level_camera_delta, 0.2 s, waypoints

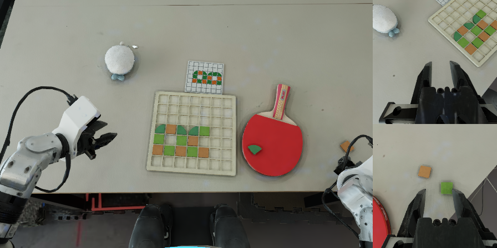R 399 638 149, 49 72 50, 70 3 -72, 46. L -182 592 225, 52 68 52, 71 -1 -70, 33. Camera 678, 0 93 38, 100 0 0

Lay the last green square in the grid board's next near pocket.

R510503492498505498501 L500500500500500500501
